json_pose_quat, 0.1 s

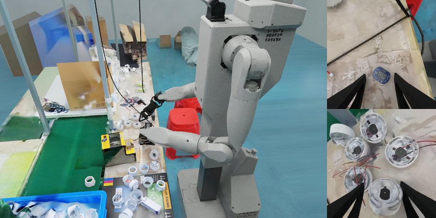R 446 -304 35, 64 1 -77, -36 -88 -32, 62. L 412 -77 15, -11 -56 -82, -98 20 0, 48. Base. Camera 460 1026 1024, -11 -82 -56, -99 13 0
{"right": {"position": [0.446, -0.304, 0.035], "rotation": [0.091, -0.911, 0.232, -0.327], "gripper": 0.062}, "left": {"position": [0.412, -0.077, 0.015], "rotation": [0.231, 0.603, -0.740, 0.188], "gripper": 0.048}, "base": [0.000, 0.000, 0.000]}

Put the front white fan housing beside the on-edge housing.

{"right": {"position": [0.444, -0.303, 0.032], "rotation": [0.092, -0.913, 0.229, -0.325], "gripper": 0.050}, "left": {"position": [0.412, -0.077, 0.014], "rotation": [0.230, 0.603, -0.740, 0.188], "gripper": 0.049}}
